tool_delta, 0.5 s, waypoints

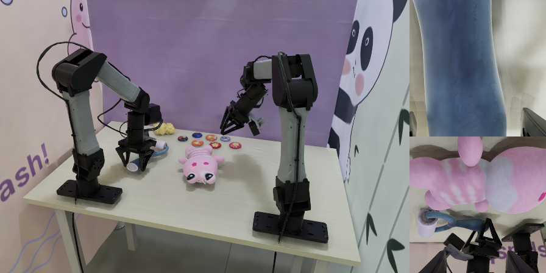R 72 508 987, -60 80 -5, 0 -6 -100, 41. L -246 640 957, -9 98 -17, 92 1 -40, 70. Camera 666, 0 48 88, 100 -1 0

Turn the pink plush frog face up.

R500500500500500500501 L497501454500501500501
